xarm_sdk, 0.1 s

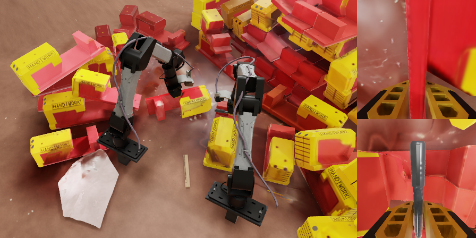R 419 -60 113, -15 9 -99, 96 27 -12, 12. L 397 231 108, 14 -14 -98, -69 -72 0, 16. Camera -548 -336 1110, 59 34 -73, 51 -86 0
right.set_servo_cartesian([418.7, -59.9, 113.4, -173.2, -7.1, 104.9])
right.set_gripper_position(109)
left.set_servo_cartesian([397.1, 230.7, 108.4, 179.9, -11.2, -43.6])
left.set_gripper_position(144)

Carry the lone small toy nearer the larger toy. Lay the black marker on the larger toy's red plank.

right.set_servo_cartesian([416.1, -59.0, 94.3, -173.5, -7.1, 105.2])
right.set_gripper_position(5)
left.set_servo_cartesian([392.6, 231.9, 98.6, 179.8, -11.0, -43.4])
left.set_gripper_position(0)
